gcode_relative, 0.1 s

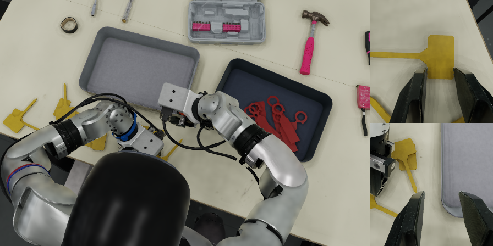R 295 55 75, 5 64 -76, 100 3 9, 35. L 191 69 11, -21 -56 -80, -93 36 0, 28. Camera 15 -63 925, 29 9 -95, 30 -95 0

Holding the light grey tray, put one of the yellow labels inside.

T1 G91 G1 X0.7 Y4.6 Z-3.7 A-0.1 B-0.1 C-0.2 S35.8
T2 G91 G1 X0.9 Y-0.4 Z8.1 A-0.1 B-0.1 C0.0 S0.0
